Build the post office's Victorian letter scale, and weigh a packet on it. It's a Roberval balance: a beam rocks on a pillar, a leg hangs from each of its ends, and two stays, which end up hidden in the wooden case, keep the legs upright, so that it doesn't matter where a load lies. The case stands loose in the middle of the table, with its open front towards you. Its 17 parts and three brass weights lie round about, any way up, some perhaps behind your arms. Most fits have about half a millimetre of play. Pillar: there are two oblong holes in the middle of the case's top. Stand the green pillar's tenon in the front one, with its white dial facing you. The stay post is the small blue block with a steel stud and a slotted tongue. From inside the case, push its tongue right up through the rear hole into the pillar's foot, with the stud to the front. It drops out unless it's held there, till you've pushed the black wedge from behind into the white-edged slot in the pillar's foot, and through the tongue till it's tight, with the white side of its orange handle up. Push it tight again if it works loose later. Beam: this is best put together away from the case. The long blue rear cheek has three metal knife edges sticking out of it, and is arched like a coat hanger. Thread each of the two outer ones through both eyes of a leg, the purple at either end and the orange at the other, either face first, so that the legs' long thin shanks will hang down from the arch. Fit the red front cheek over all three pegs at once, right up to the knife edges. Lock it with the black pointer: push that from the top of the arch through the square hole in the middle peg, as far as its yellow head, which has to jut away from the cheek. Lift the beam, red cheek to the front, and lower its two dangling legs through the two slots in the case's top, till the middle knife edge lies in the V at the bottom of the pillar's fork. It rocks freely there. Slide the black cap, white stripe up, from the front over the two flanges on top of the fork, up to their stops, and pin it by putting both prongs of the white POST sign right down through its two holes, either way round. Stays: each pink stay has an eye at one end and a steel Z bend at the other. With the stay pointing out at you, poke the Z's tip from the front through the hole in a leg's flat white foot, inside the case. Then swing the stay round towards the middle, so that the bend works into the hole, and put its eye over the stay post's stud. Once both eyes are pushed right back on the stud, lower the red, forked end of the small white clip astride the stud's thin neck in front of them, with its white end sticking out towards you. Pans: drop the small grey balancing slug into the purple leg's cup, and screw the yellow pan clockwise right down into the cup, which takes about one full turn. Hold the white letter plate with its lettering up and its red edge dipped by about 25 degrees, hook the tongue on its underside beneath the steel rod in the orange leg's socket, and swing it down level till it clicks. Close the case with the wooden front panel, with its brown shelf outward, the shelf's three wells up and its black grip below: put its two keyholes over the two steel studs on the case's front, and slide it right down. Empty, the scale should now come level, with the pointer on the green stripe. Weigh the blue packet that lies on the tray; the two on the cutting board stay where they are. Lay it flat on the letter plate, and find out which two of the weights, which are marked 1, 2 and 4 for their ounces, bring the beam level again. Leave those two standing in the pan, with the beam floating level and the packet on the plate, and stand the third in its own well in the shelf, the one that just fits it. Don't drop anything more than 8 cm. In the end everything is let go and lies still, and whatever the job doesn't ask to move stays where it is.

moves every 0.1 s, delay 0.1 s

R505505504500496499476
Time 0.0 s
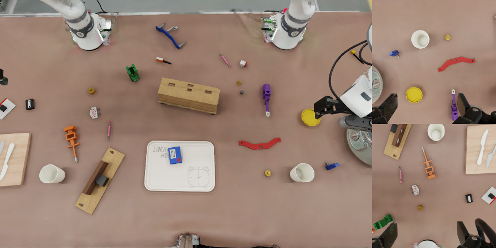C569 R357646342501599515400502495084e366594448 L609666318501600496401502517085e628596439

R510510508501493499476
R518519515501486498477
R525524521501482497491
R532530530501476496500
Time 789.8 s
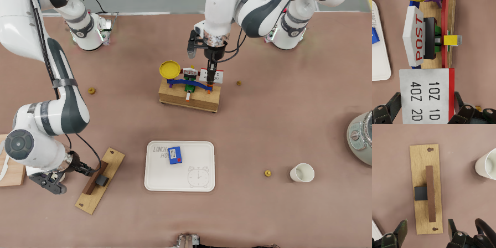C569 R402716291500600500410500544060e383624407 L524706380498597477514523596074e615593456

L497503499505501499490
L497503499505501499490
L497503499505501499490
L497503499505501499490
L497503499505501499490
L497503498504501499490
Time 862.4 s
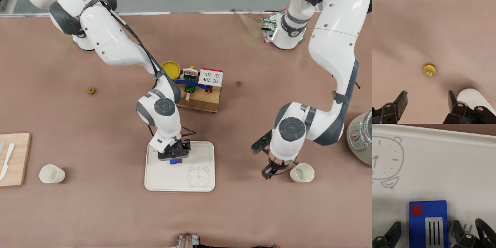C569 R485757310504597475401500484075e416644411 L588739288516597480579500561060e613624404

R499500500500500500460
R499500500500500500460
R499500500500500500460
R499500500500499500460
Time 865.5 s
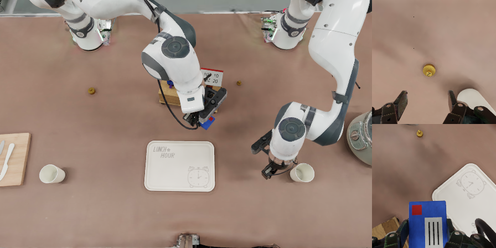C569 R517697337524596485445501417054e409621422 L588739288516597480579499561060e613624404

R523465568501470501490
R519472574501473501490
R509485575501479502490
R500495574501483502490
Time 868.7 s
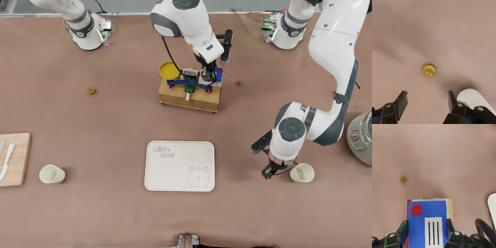C569 R525697378527596496482501402054e403608435 L588739288516597480579499561060e613624404

hold
R501501499
R502500499
R502500499
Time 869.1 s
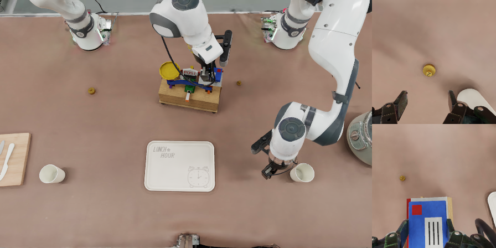C569 R524698378527596496481501402054e403607436 L588739288516597480579499561060e613624404

R502499499
R502500499
R502500499
R501503500
R501506500499499501490
R501509501
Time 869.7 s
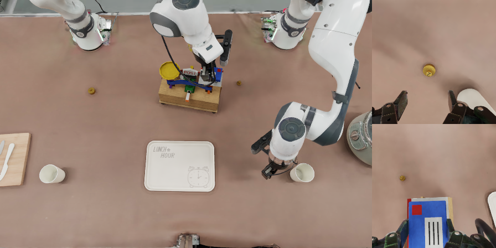C569 R524698379527596496481501402054e403607436 L588739288516597480579499561060e613624404

R501510501499499502490
R501511500
R501512499
R502510498
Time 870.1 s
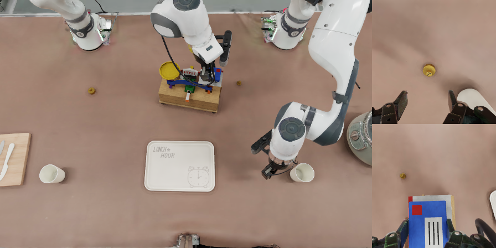C569 R523700380526597496481501402054e403607436 L588739288516597480579499561060e613624404

R502511496499500501490
R502511495
R503510495
R504511495
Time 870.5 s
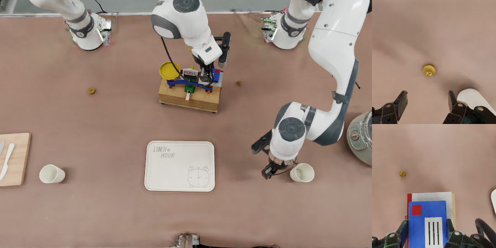C569 R522702380525597497481501402054e403607436 L588739288516597480579499561060e613624404

R505512495499501500490
R505511496
R506509496
R506508496
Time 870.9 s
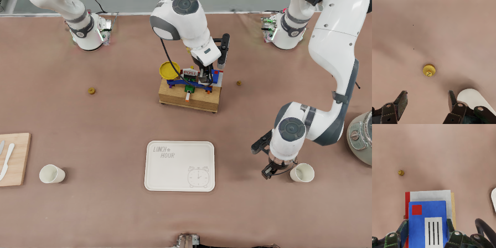C569 R522703380525597496481501402054e403607436 L588739288516597480579499561060e613624404

R507507496
R507506496
R507506496
R507506496
R507506496
R507506496
R507506496
R506505496
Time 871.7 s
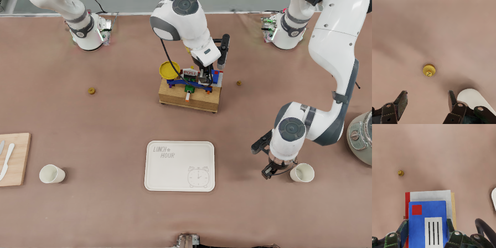C569 R522704380525597496480501402054e404608436 L588739288516597480579499561060e613624404

R505503496
R504501496
R503499497
R501498498
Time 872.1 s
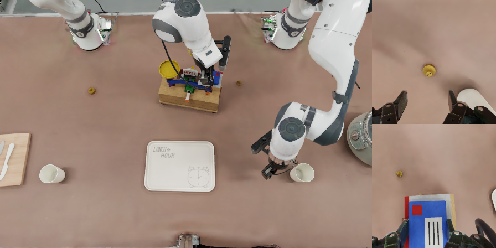C569 R523705379525597496480501402054e405609435 L588739288516597480579499561060e613624404

hold
hold
R498500501
R498500502
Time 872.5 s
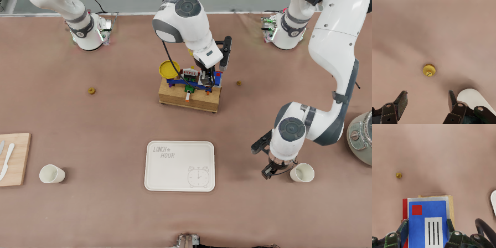C569 R524705379525597495480500402054e405609435 L588739288516597480579499561060e613624404

R498500502
R498500502
R498500501
R497500501
R498500501
hold
R500500501
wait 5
R500500500500500500514
R500500500500500500512
R500500500500500500512
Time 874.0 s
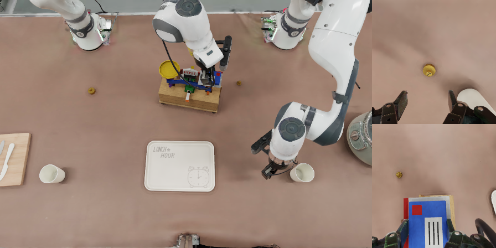C569 R524705379525597495480500402056e405609435 L588739288516597480579499561060e613624404

R500500500500500500508
hold
R498503501
R498503501
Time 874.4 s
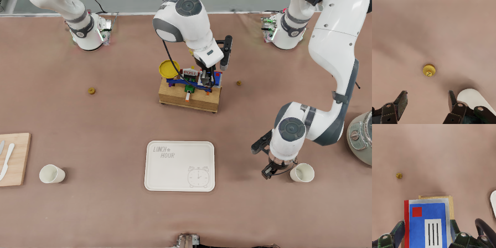C569 R524704379525597495480500402066e405609435 L588739288516597480579499561060e613624404

R499503501
R499503501
R499502501
R499502501
R499502500
R499502500
R499502500
R499502500
R499502500
R499502500
R499502500
R499502500
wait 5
R500494500
R500488500
R501480500
R501473501
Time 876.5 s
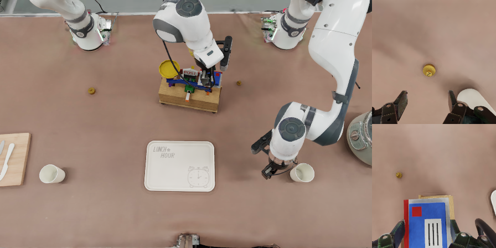C569 R524704378525597495480500402066e405609435 L588739288516597480579499561060e613624404

R497465502
R493460504
R481454506502501502500
R470450508503502502500
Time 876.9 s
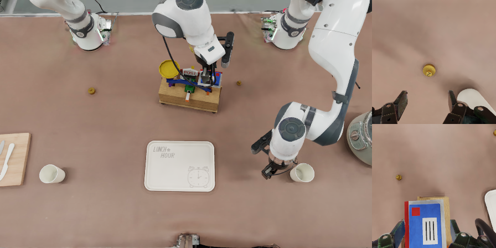C569 R524697377524597494480499402066e404608436 L588739288516597480579499561060e613624404

R452449509505506505500
R437451511507508507500
R422464514509511509500
R413477516510512510500
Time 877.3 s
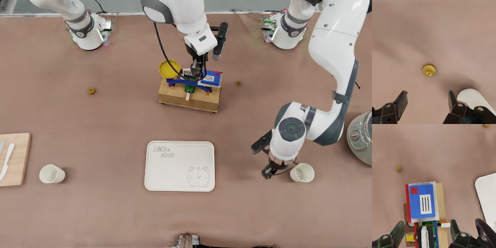C569 R509682377516599497473501404066e397602442 L588739288516597480579499561060e613624404

R408493517510513511500
R407503518510514511500
R408511519510514511500
R409515520509514511500
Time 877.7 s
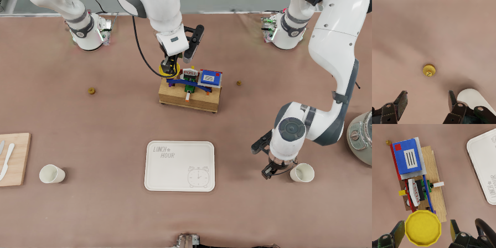C569 R486681378503600503462504408066e389597449 L588739288516597480579499561060e613624404

R411519521509514510500
R413521522509515510500
R415525522510515510500
R417527522510515510500
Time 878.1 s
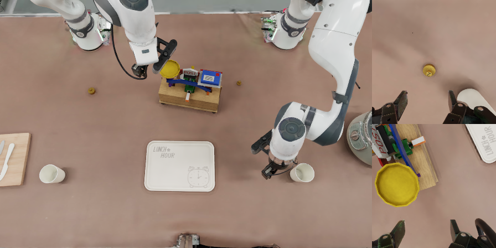C569 R456689381488598513447505415066e383593455 L588739288516597480579499561060e613624404

R420531521509514509500
R422534521508513508500
R424537520507512508500
R424539519505511508500
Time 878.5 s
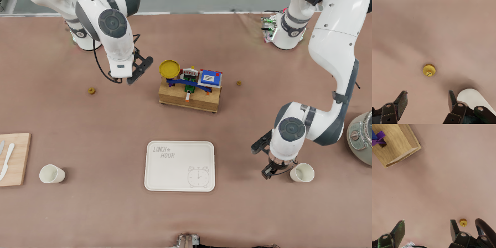C569 R433700384480595525435506424066e379592457 L588739288516597480579499561060e613624404

R425541516504510508500
R427543514504510508500
R430544513503510507500
R433545512503509507500
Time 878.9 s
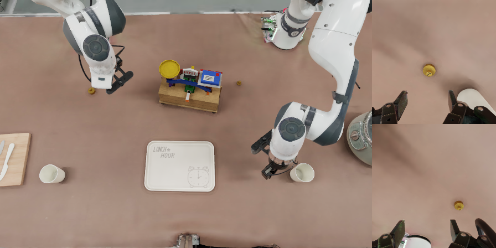C569 R413712387474591532428504431066e377592456 L588739288516597480579499561060e613624404

R440545510503508506500
R447544509503506504500
R456541506502504503500
R461538505502503502500
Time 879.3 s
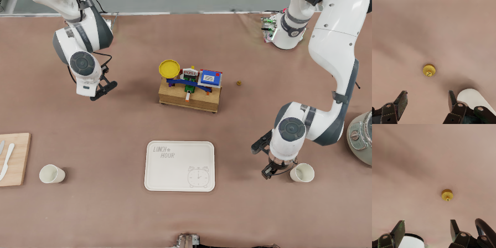C569 R392727391470588538422500437066e376593453 L588739288516597480579499561060e613624404

R468532504
R473527504501502500500
R480520503
R484515502
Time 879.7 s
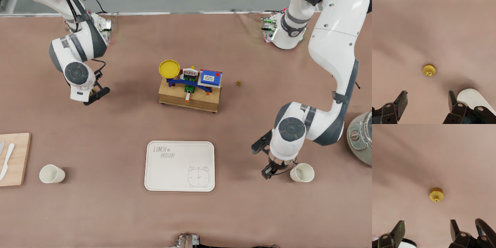C569 R383735392469586540421500439066e375594448 L588739288516597480579499561060e613624404

R490509502
R495506501
R497503501
R498503501
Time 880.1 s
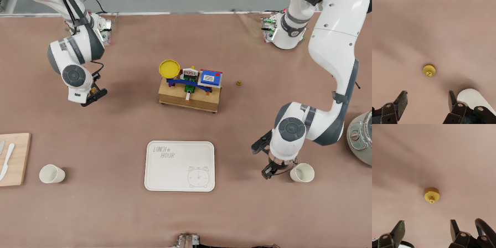C569 R381737392469586540420499440066e375594447 L588739288516597480579499561060e613624404

R498503501
R498503501
R498503501
R498503501
R498502501
R499501501
hold
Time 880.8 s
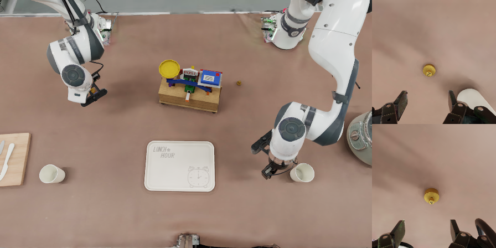C569 R380737392470587540420500439066e375594447 L588739288516597480579499561060e613624404

hold
hold
R501508499500500500471 L498507502500500500477
R501516497500500500471 L495515505500500500477
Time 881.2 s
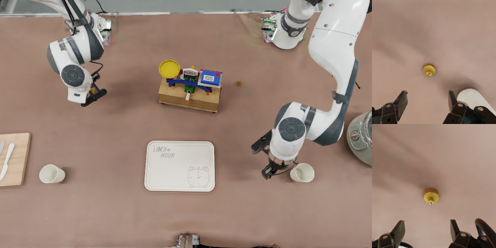C569 R380738392470587539421500439066e375595446 L588739288516597480579499561060e613625404

R500524497500500500471 L493523506500500500477
R500527497501500501486 L493529506500500500493
R499524498 L495528503
R498520500 L498526499
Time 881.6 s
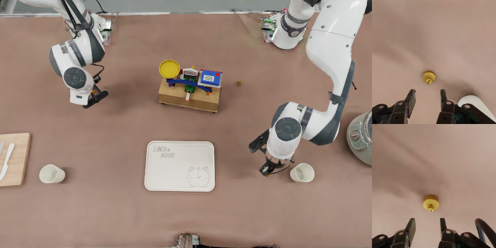C569 R380743391470587539422501438036e375596443 L586743291516597481579499561037e612625404

R498515500 L501522496
R497512499 L502519494
R497510500499502502500 L502517494
R497508500499503502500 L501515493
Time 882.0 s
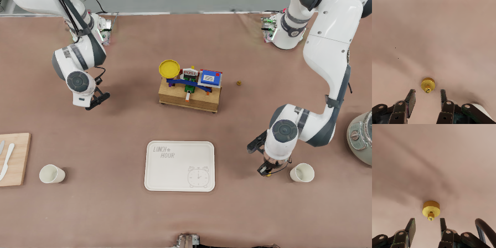C569 R380748392470587540422502437036e376597439 L586747291516597482579498561037e611627402

R496508502499503502500 L501515493
R496508502 L501515492
R496509503 L501515492
R496507502 L501513492
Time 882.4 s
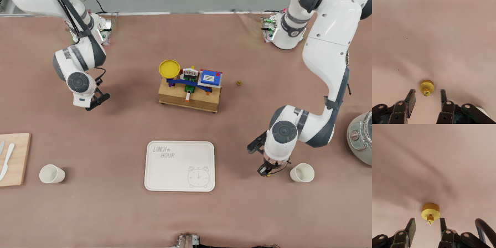C569 R379750392470587540422501438036e376598437 L587750291516597482579498561037e611628402

R497505501 L500511492
R498503500 L500509491
R498502500 L499508491
R498501500 L500507492
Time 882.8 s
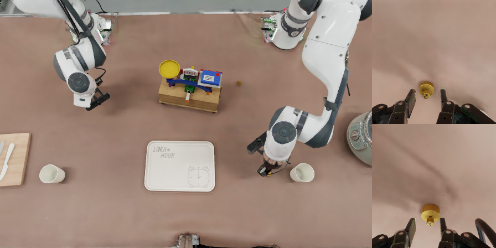C569 R379751393470587540421501438036e376598437 L587751291516597482579499561037e611629401

R498501500 L500506493
L500505493
L501504493
L501504494
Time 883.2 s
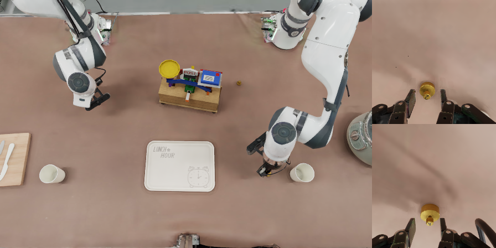C569 R379751393470587540421501439036e376598437 L586752291516597481579499561037e611630401

L501504494
L501504494
L501504494
L501504494
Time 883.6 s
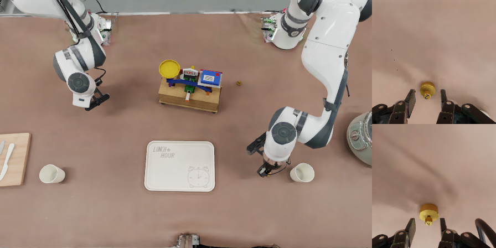C569 R378751393469587540420500439036e376598437 L587752291516597481579499561037e611630401

L501504494
L501504494
L500504496
L500503497
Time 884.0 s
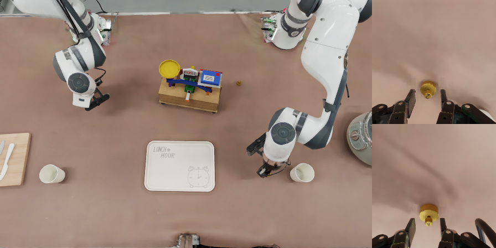C569 R378751393469587540420500440036e376598436 L587753290516597480579499561037e611630400

L500501498
hold
hold
hold
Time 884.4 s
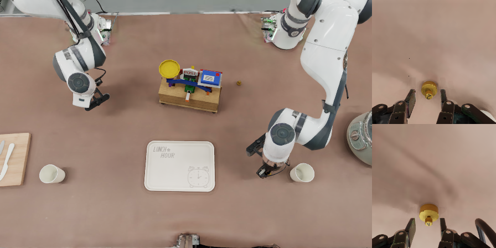C569 R378751393469587540420500439036e376598436 L586753289516597480579499561037e611631400

hold
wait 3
R499502501 L501503500500501500500
R499505502500499500500 L501505499500502500500
R498507503 L501507498
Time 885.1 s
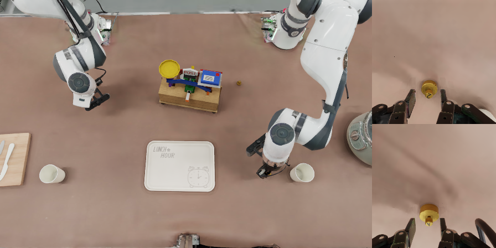C569 R378751393469587540421500439036e376599436 L587753289517597480580499560037e611631400

R497508504500498500500 L502508498500503501500
R498506503 L501506498
R499504502 L501504499
R500502501
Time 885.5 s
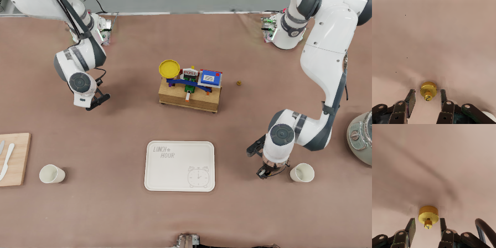C569 R378753394469587539422499438036e376599436 L587755289516596479580500560037e611632399

hold
hold
hold
hold
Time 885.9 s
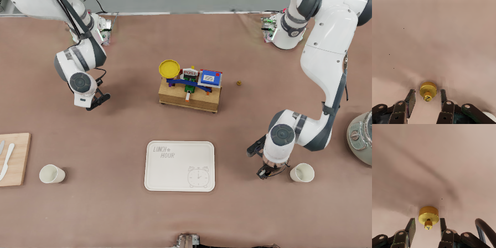C569 R378753394469587539422499438036e376599435 L587755288516596479580500559037e611632399

R499501501500500500463 L499499500500501500463
R499501501500500500463 L499499500500501500463
R500500501500500500464 L499499501500500500464
R500500500500500500479 L499500501500500500479
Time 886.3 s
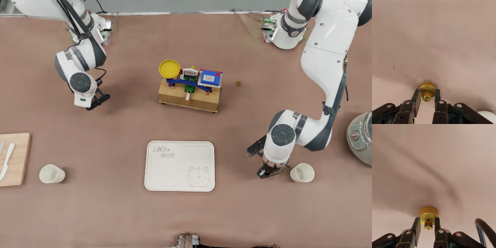C569 R378753394468587539422500438017e376599435 L587755288515596479581500558017e612632399

R500500500500500500488 L500501502501500500488
R500500500500500500488 L500501502501500500488
R500500500500500500488 L500501502501500500488
L500501502
L500501502
L500501502
L500501502
L500501502
L500501502
L500501502
L500501502
R500494500 L499495503
R500488500 L499489503
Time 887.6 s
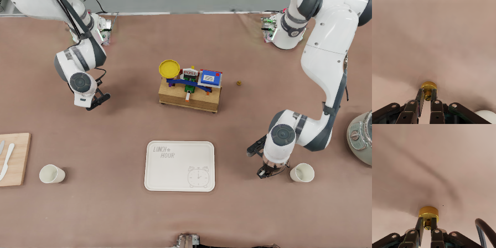C569 R377753394468587539422500438012e376599435 L587755288515597479581500558012e612632399

R501479500500499499490 L497480505
R502470500500497499490 L496472506
R507457500500491499490 L494458513499502500490
R513446501501485499490 L492448520499504500490
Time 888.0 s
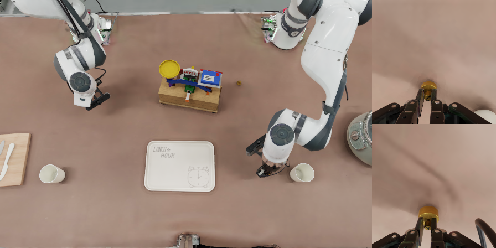C569 R377751393468586538423499436012e376598439 L585752289515597479582499558012e612630401

R521433501501477499490 L490440530499506500490
R527425502500472499490 L489436539500507500490
R531422502500467499490 L489435547500507500490
R532421501499464499490 L490437551500507500490
